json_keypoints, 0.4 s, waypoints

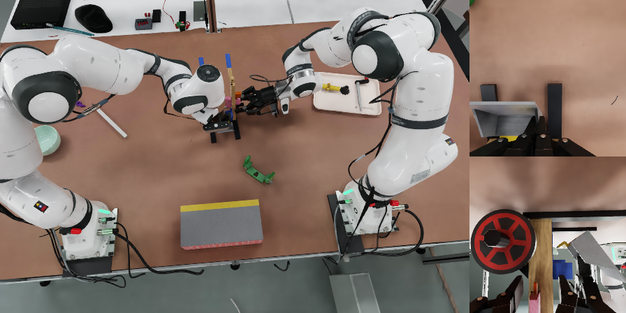R 415 -69 94, -8 96 -26, -100 -8 0, 47. L 332 22 72, 6 0 -100, -8 100 0, 3. Camera -264 -18 1050, 42 -2 -91, -8 -100 -1
{"right": {"points": [424.7, -183.9, 125.4, 448.3, -65.7, 93.8, 381.6, -71.3, 93.8]}, "left": {"points": [324.9, 21.5, 191.5, 331.4, 33.3, 71.7, 333.1, 10.2, 71.8]}}

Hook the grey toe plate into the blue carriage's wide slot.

{"right": {"points": [425.6, -183.9, 126.5, 426.2, -67.7, 95.0, 406.2, -69.3, 95.0]}, "left": {"points": [324.9, 23.2, 191.5, 331.5, 33.7, 71.7, 333.1, 13.8, 71.7]}}
